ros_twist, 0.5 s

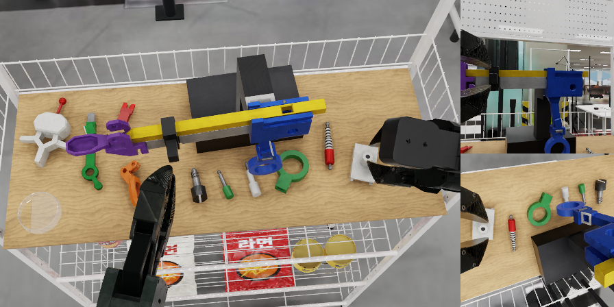R 545 -192 95, 45 33 -83, 89 -23 39, 20. L 482 94 204, 96 -26 4, 4 -1 -100, 24. Camera 239 38 774, 43 -3 -90, -8 -100 0

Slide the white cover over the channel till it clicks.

right_twist: {linear: {x: 0.006, y: -0.018, z: -0.030}, angular: {x: -0.01, y: 0.31, z: -0.13}}
right_gripper: {position: 0.021}
left_twist: {linear: {x: 0.000, y: 0.000, z: 0.000}, angular: {x: 0.00, y: 0.00, z: 0.00}}
left_gripper: {position: 0.025}
